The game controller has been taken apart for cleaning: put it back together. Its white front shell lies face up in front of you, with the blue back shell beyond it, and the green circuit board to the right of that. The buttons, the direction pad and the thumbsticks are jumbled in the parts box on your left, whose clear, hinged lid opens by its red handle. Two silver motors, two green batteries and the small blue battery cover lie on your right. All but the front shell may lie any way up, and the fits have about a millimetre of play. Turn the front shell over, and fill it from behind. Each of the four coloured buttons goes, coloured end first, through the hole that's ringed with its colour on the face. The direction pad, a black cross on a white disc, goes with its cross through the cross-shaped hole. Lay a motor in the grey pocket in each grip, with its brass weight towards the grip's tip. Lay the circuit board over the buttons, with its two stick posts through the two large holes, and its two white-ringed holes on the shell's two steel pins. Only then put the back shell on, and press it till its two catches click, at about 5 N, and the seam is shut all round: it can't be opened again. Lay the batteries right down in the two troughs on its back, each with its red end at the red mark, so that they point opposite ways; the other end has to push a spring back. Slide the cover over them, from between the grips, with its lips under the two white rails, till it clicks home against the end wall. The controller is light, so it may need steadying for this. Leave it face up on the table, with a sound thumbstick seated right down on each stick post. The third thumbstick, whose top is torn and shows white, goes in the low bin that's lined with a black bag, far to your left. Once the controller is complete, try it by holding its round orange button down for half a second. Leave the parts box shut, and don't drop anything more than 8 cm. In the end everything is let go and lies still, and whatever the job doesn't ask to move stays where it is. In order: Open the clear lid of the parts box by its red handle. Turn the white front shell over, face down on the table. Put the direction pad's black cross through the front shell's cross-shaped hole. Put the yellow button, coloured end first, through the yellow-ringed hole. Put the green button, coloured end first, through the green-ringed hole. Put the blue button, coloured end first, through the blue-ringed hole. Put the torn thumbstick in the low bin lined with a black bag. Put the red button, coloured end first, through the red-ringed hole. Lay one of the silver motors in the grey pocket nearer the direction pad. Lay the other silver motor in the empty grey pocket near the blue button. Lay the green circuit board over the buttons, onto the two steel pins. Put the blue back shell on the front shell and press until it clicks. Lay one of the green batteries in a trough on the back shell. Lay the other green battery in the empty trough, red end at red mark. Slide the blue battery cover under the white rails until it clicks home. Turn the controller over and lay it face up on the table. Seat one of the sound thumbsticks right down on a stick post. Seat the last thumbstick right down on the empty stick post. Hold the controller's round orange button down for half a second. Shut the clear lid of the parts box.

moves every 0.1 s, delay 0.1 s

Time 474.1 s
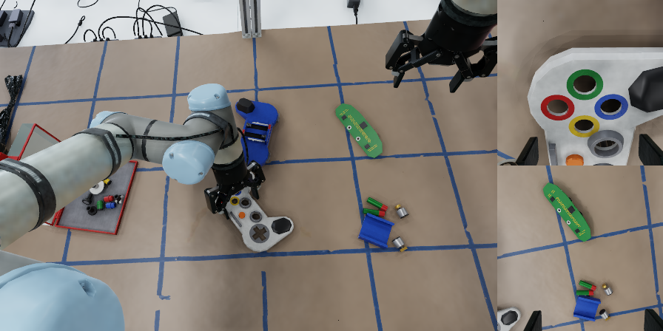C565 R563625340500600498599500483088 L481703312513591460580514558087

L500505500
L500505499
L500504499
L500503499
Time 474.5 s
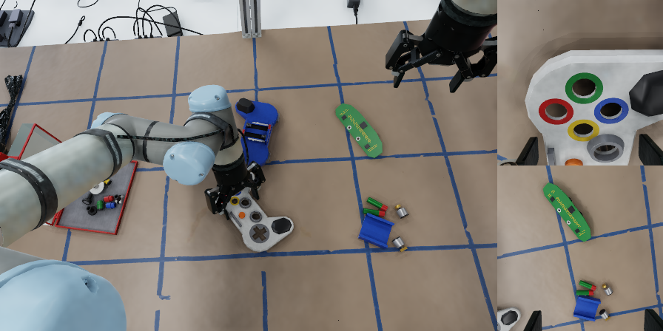C565 R563625340500600498599500483088 L481704312513591460580514558087

hold
hold
hold
hold
L500500500500500500460
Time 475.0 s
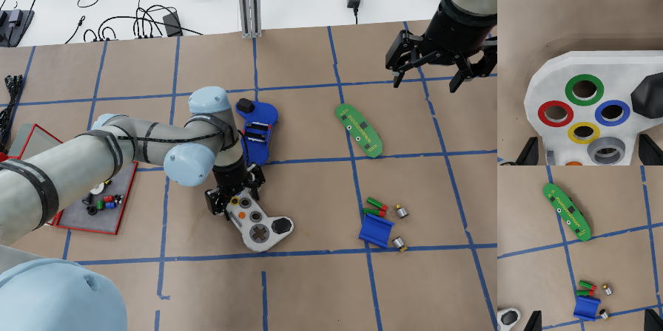C565 R563625340500600498599500483088 L481705312513591460580514558087

L500500500500500500460
L500499501500500500460
hold
L500500500500500500460
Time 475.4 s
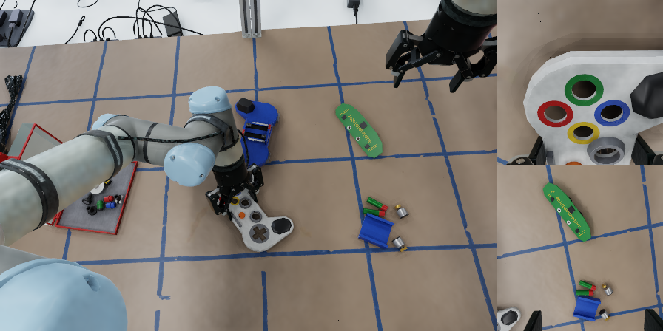C565 R563625340500600498599500483088 L481705312513591460580514558074

L500500500500500500460
L500494500500500500460
L500488500
L500482500
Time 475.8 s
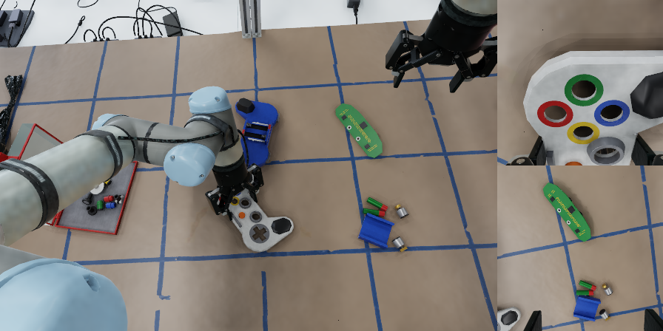C565 R563625340500600498599500483088 L481705312513590459580514558074

L500476502
L500476502
L500480502504502495490
L501483502508505491490
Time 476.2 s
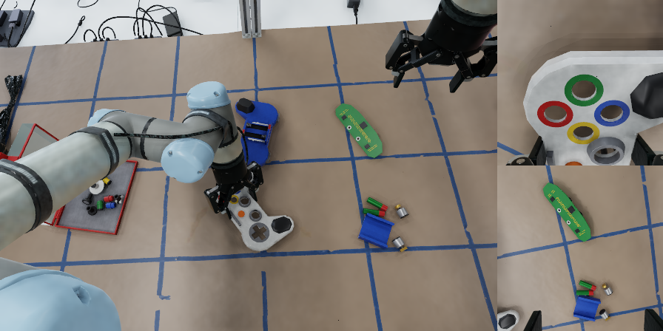C565 R563625340500600498599500483088 L481701312513590459580514558074

L501487502512507487490
L500489502515509484490
L500490502516510483490
L500490502517510482490
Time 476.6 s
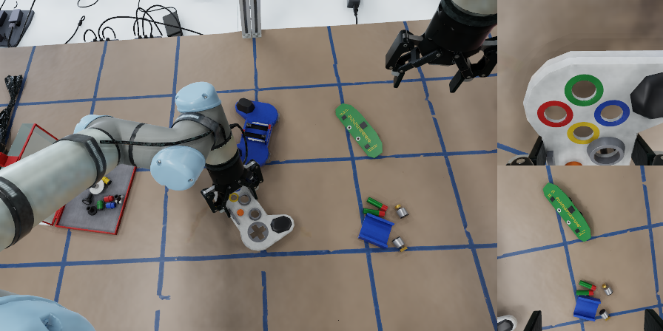C565 R563625340500600498599500483088 L481697312520592466584502555074

L500490502517510482490
L501490502517510482490
L500492502513508486490
L500494501509505491490
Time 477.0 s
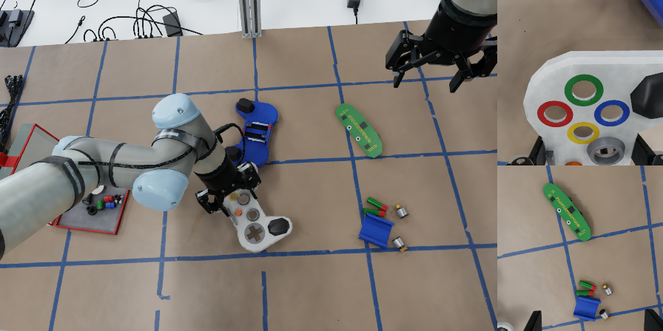C565 R563625340500600498599500483088 L481696312531592476587482546074

L500496501506503495490
L500497501503501498490
L500498501
L499498501
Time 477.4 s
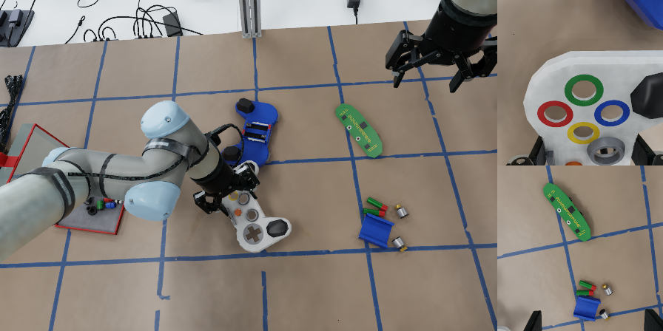C565 R563625340500600498599500483088 L482695312536591481587475542074

hold
hold
hold
hold
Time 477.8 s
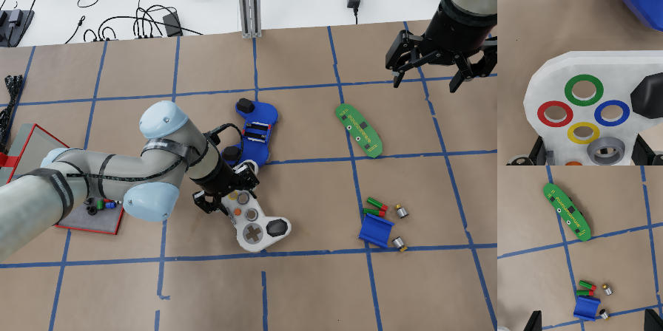C565 R563625340500600498599500483088 L481694313536591481587474542074

L501500501501501499490
L503500506504502497490
L506500512508505494490
L509499520513508490490
L511497528519511487490
L513494534524514484490
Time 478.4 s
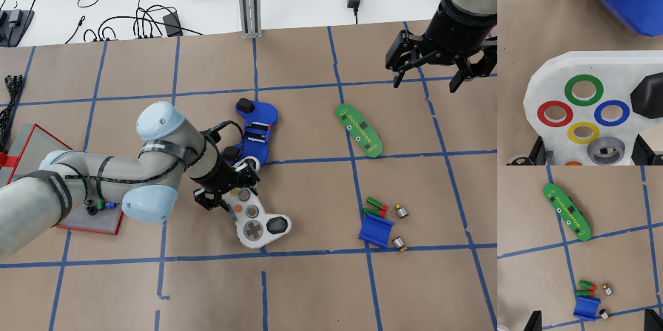C565 R563625340500600498599500483088 L482694315539591486587468537074

L514490539530517482490
L515484542536520481490
L514477543541522481490
L513470542546524481490
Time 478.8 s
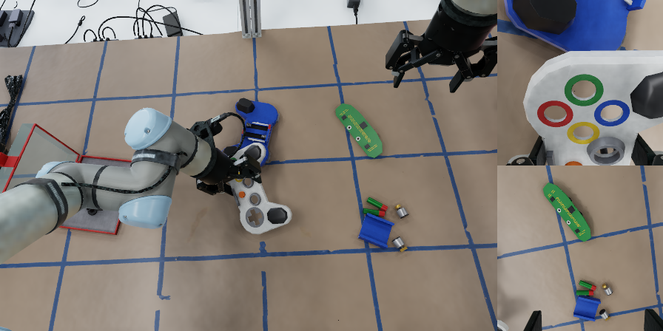C565 R563625340500600498599500483088 L486691325551586501585449515074

L511464538549526483490
L508458533553526485490
L506453526555526487490
L503450518556526489490
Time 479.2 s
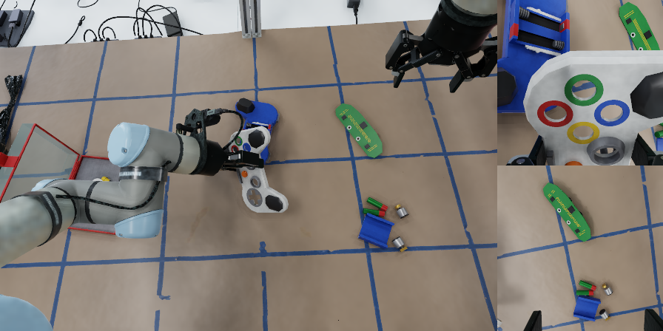C565 R563625340500600498599500483088 L489683335566572521575439475074

L501448509557525492490
L500448501556523495490
L499450494553521497490
L498454489550519499490
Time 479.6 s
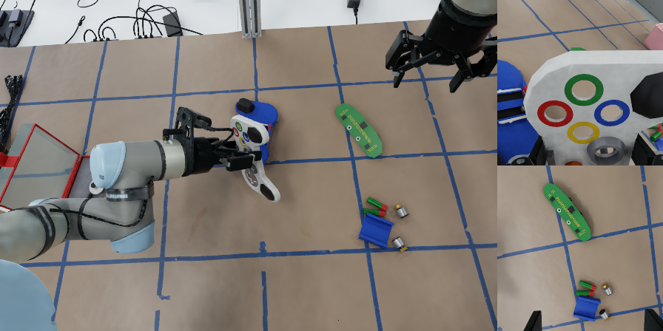C565 R563625340500600498599500483088 L489670338577553536561456434074

L498460486545517500490
L498466484539514500490
L498473485531511501490
L499481488522508501490
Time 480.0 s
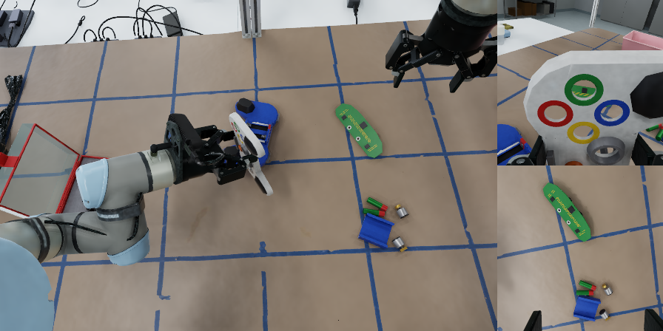C565 R563625340500600498599500483088 L489659335583537542550486415074

L499489492514505501490
L500495495508503500490
L500498497504501500490
hold
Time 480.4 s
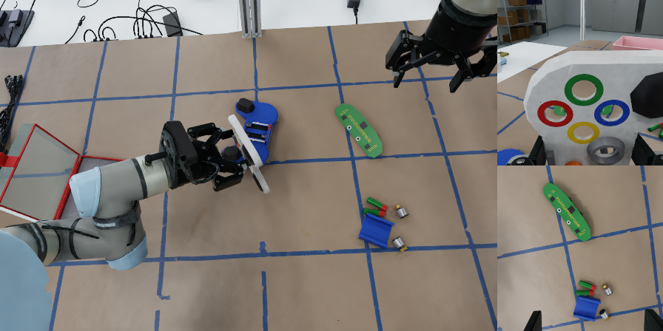C565 R563625340500600498599500483088 L488656333585531543546499411074

hold
hold
hold
hold
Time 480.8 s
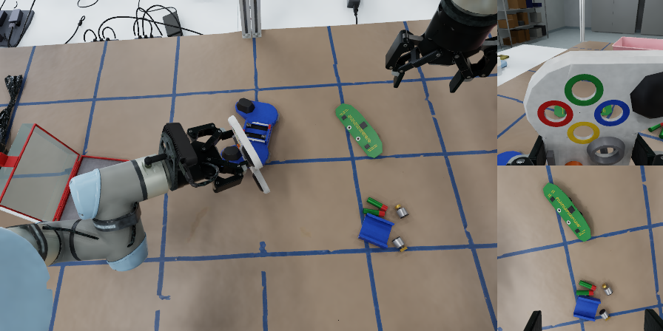C565 R563625340500600498599500483088 L488655333585531543545501411074

hold
R496503500499501501500
R485513498496502505500
R468527496491505511500
R448542492485508518500
R429554487478512525500
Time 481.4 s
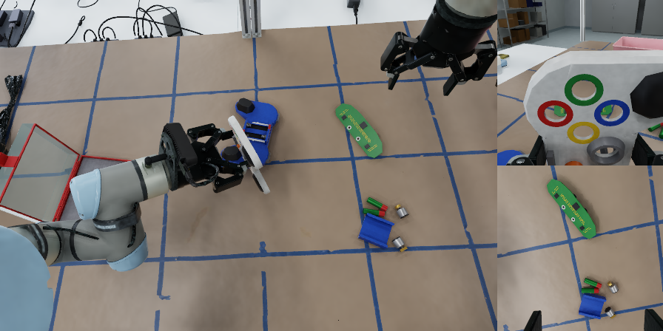C565 R560628340496600495598503481088 L488656333585531543546500411074

R412562482472517530500
R399564479466521533500
R390561477461526535500
R387555479456529535500
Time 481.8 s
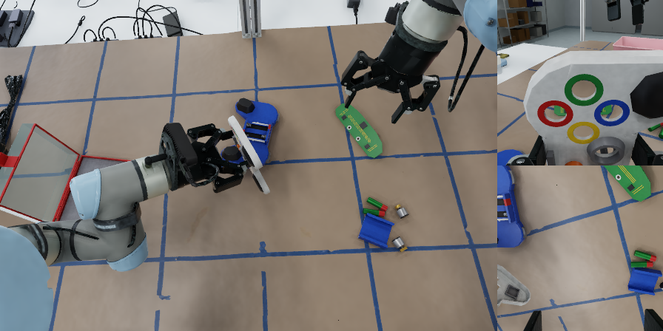C565 R540642336471593476592520467088 L488656333585531543546500411074

R388547482453532533500
R394539488451533530500
R404533495451533526500
R416528502454531522500
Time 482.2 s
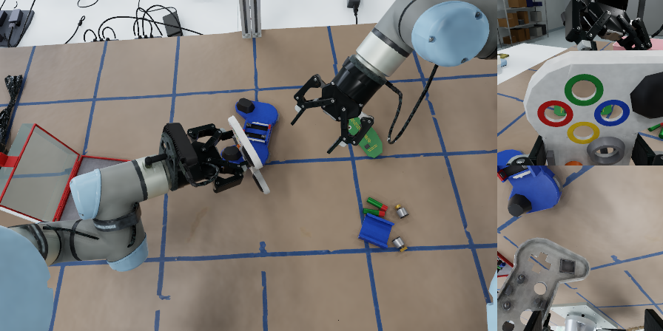C565 R513654331440567457573525437088 L488656333585531543546500411074

R430524507458528518500
R445520509465524514500
R461515509474518510500
R476510506483512506500
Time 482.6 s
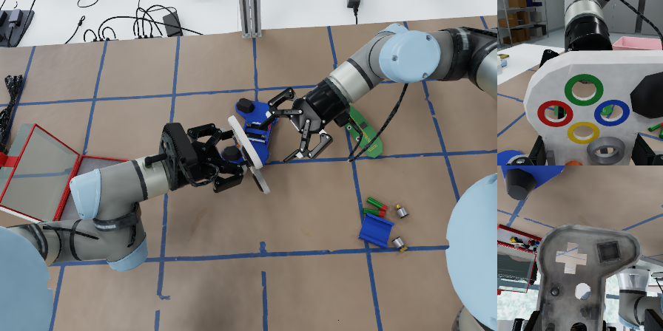C565 R495660332420539455552509415088 L488656333585531543546500411074

R486507504490507503500
R493504502495503501500
R496502501497501501500
R498502500
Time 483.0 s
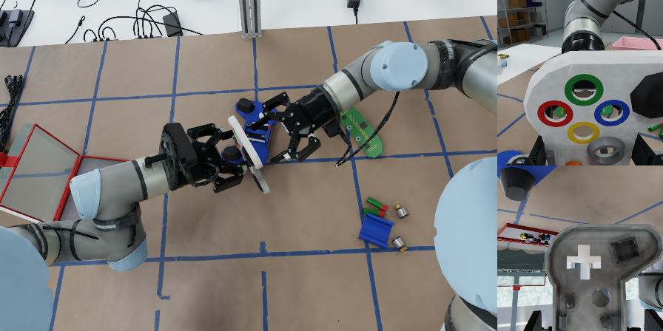C565 R491662333415532457546501411088 L488656333585531543546500411074

hold
hold
hold
hold
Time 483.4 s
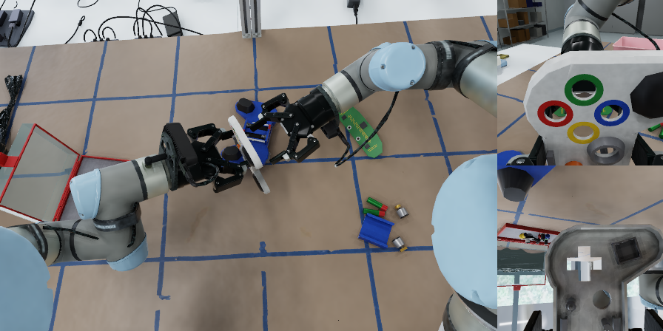C565 R490662333415530457545500411088 L488656333585531543545500411074

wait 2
R498500498
R496501497
R494502496
R493502496
R492502496
R493501496
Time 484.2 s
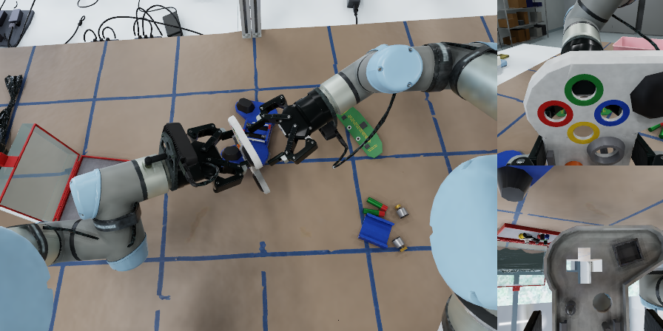C565 R489663333415530457546500411088 L488656333585531543545500411074

R493501496
R494501496
R495501497
R495500497
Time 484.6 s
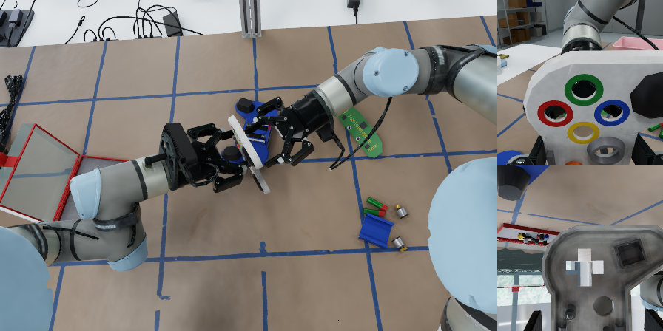C565 R487663332415530456546500411088 L488656333585531543545500411074

R496500497
R496500497
R496500498
R496500498
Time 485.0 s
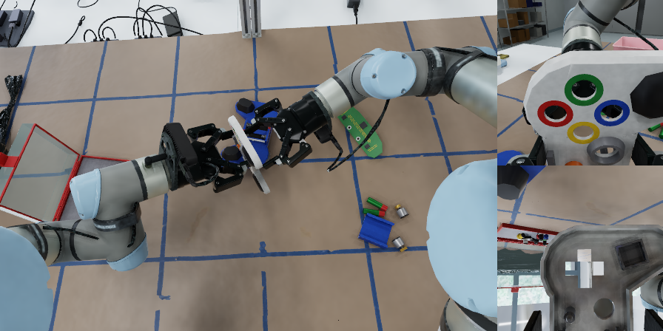C565 R486664331415530456546500411088 L488656333585531543545500411074

R496500498
R496500498
R496501498
R497501498
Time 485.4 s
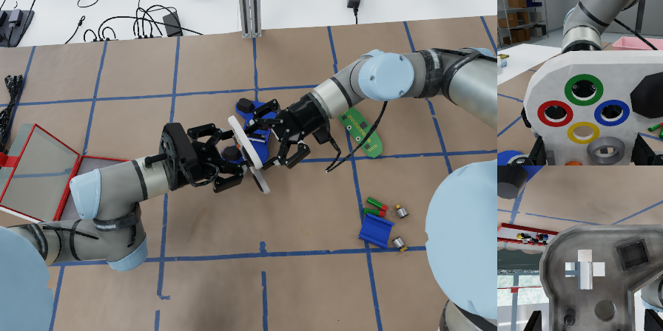C565 R485664331415530457546500411088 L488656333585531543545500411074

R497501498
R497500498
R497500498
R498500498
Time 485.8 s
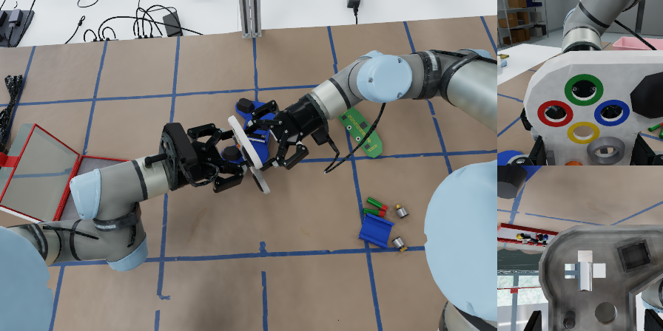C565 R484664330415530457546500411088 L488656333585531543545500411074

R498500499
hold
hold
hold
R500499499500500500460
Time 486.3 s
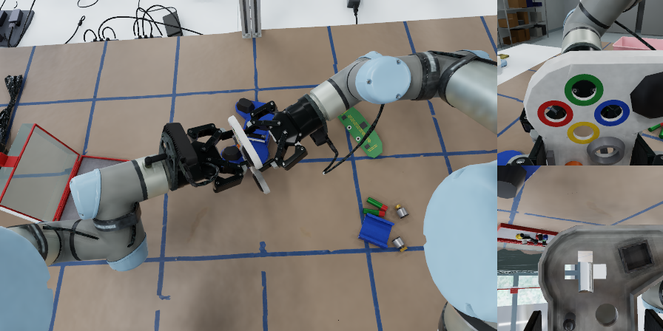C565 R484664330415530457546500411088 L488656333585531543545500411074

R500499499500500500460
R500499500500500500460
hold
R500499500500500500460
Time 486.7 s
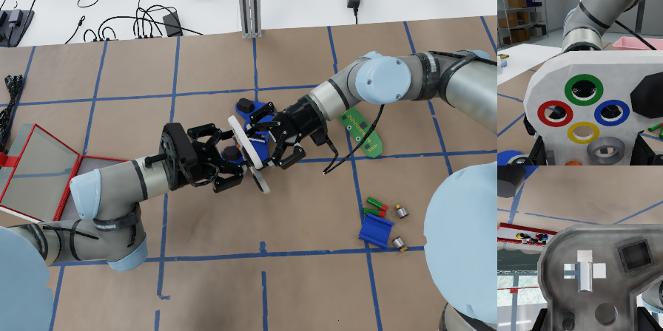C565 R484664330415530457546500411076 L488656333585531543545500411074

R501500500500500499460
R501500500500500499460
R500500500500500499460 L500500501500500500514
R500500500 L500500501500500500513
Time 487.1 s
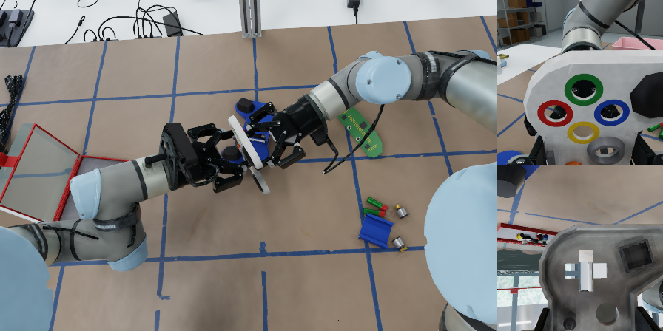C565 R484664330415531457546500411074 L488656333585531543545500411074

L495499498500500500513
L491497496500500500513
L487496494500500500512
L485494493
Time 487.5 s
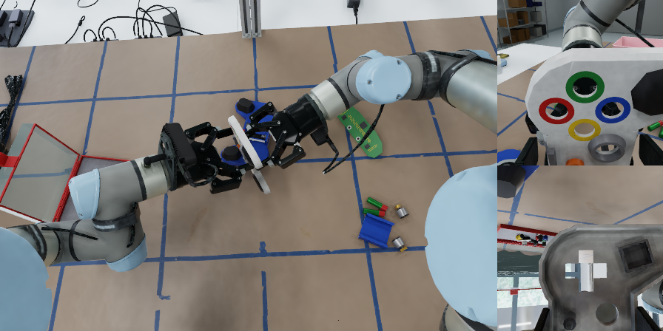C565 R484664330415531457546500411074 L488656332585531543545500411088

L485494493
L486494493
L487494493
L488495494
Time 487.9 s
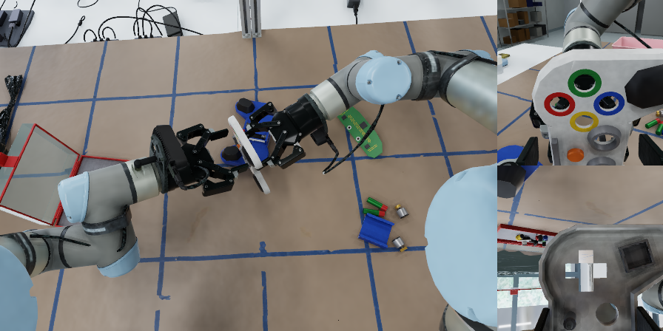C565 R484664330415531457546500411074 L484654331585531543545500411087

L489495494
L491496495
L492491495
L492486496
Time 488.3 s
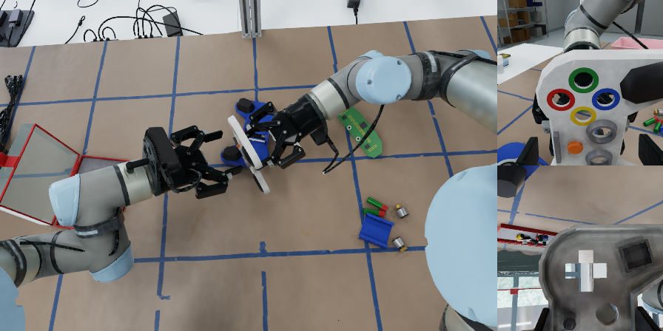C565 R484664330415531457545500411074 L481653329585531543545500411087

L492482496
L493483496
L495487497
L497491498
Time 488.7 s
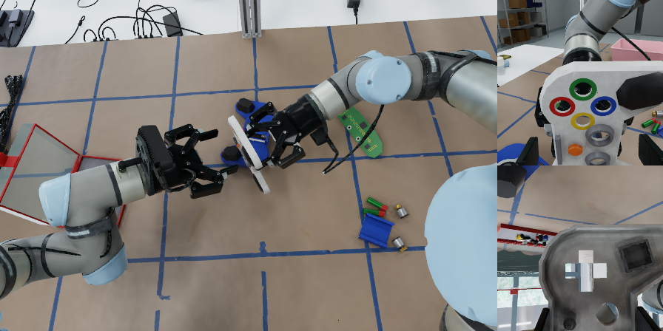C565 R484664330415531457545500411074 L480650328585531543545500411087

L498495499
L499497499
L499498500
hold
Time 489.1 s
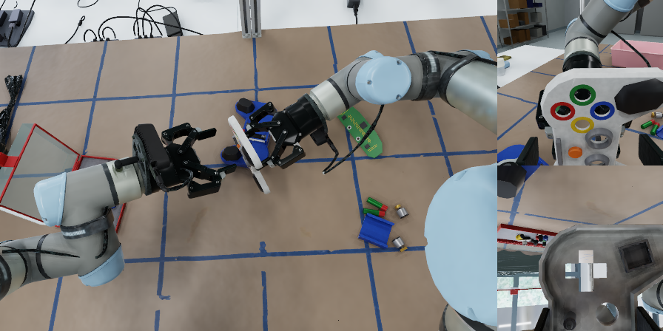C565 R484664330415531457545500411074 L479649328585531543545500411087

hold
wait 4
L498502502499499501500
L493505507497497502500
L484511516492493504500
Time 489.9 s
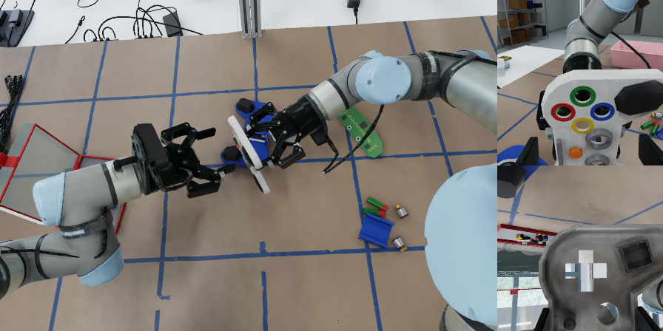C565 R484664330415531457545500411074 L479648328585531543546500411087

L472518526487489506500
L459526534482484508500
L445533539477479511500
L432538539473475513500
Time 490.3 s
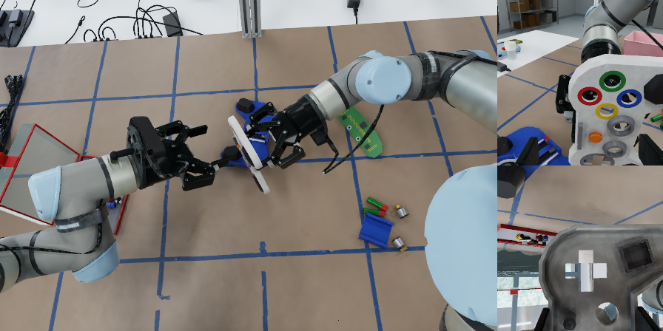C565 R484664330415531457545500411074 L473652333579539547553494415087

L420542536469472515500
L409544528466470517500
L400544517463468519500
L394541503462467520500
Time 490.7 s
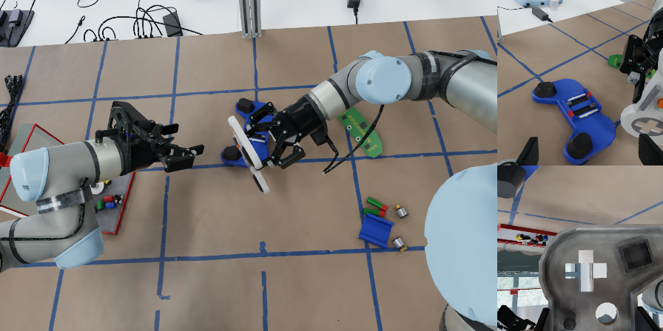C565 R484664330415531457545500411074 L455662342563560550572482433087

L390536489461467521500
L389529475461468522500
L391521462462470522500
L396513452464472522500
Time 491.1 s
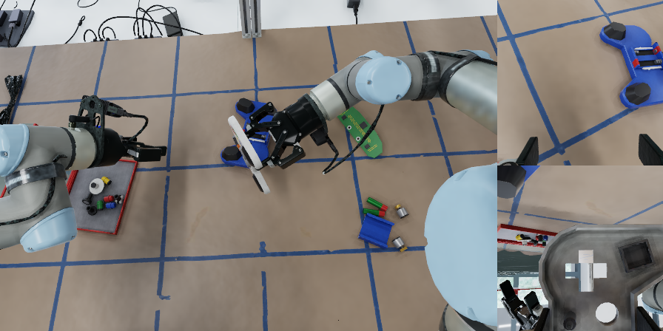C565 R484664330415531457545500411074 L429672341538583540590478462087

L404504445466474521500
L413497441469477520500
L424491442472480518500
L436488447476484516500
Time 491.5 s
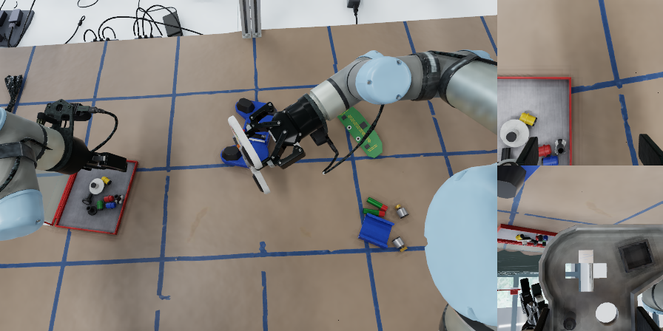C565 R484664330415531457545500411074 L405674329515597520598487488087

L449487455481487513500
L463489466486491510500
L476492478491494506500
L486495488495497504500
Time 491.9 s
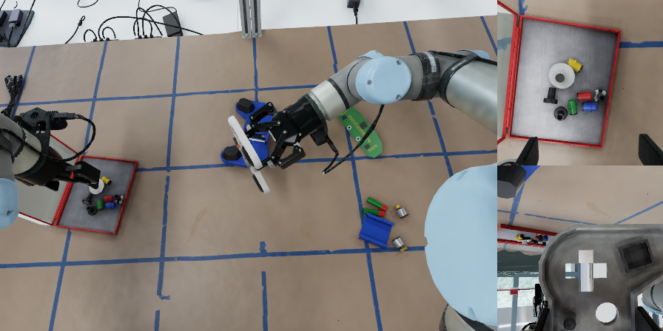C565 R484664330415531457545500411074 L392672317502600503600497501087

L493497494497498502500
L496498498
L498498499
hold
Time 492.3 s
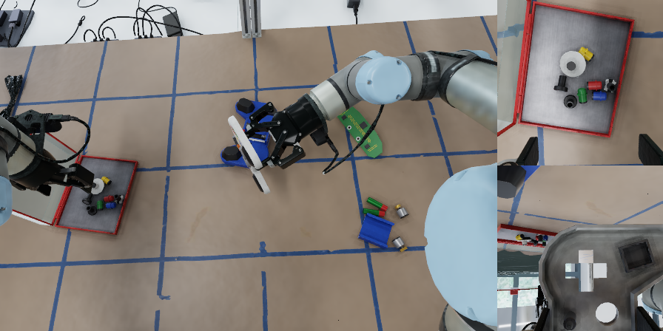C565 R484664330415531457545500411074 L390671315500600500600500503087

hold
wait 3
R501497499505495498490
R501494499510489495490
R501492499514484492490
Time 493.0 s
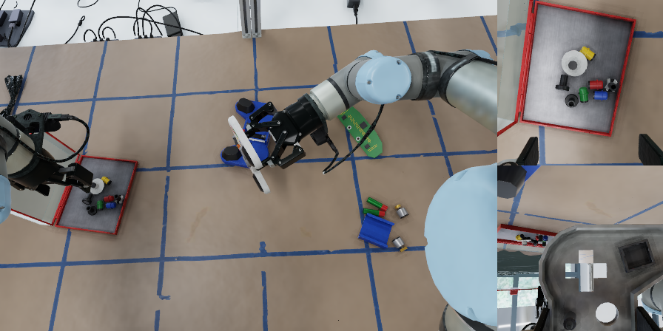C565 R484664330416532456546500411074 L390671315500600500600500504087

R501490499517481490490
R501490500519479489490
R501489500520478488490
R502489500520478488490
